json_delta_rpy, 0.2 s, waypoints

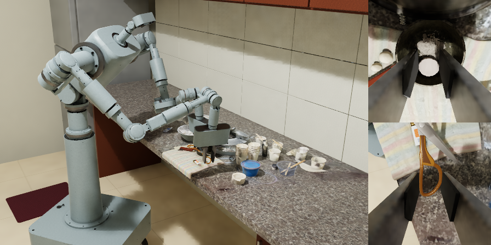R 539 -92 68, -15 20 -97, 82 58 0, 31. L 460 81 28, 7 11 -99, 83 -56 -1, 29. Camera 1001 -1677 845, -32 88 -34, 94 34 0

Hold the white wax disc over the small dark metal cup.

{"right": {"position": {"x": -23.3, "y": 30.0, "z": 3.1}, "rotation": {"roll": 0.0, "pitch": -0.1, "yaw": -0.1}, "grip": 0.23}, "left": {"position": {"x": 5.6, "y": 5.4, "z": 43.1}, "rotation": {"roll": -12.1, "pitch": -7.8, "yaw": -12.2}, "grip": 0.25}}
